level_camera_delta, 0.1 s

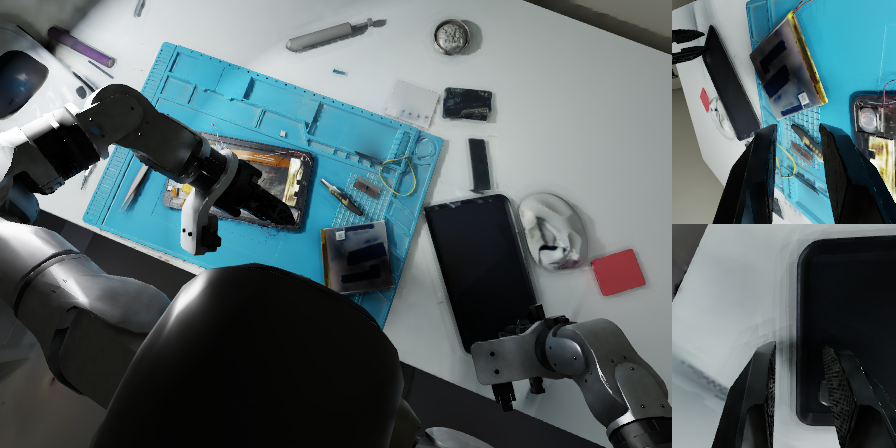R 230 693 -56, -17 98 -5, -21 1 98, 24. L -70 622 105, 65 67 -35, -60 74 31, 23. Camera 709, 0 99 16, 100 0 0

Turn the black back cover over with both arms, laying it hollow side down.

R500505501500499500501 L500500500500500500501
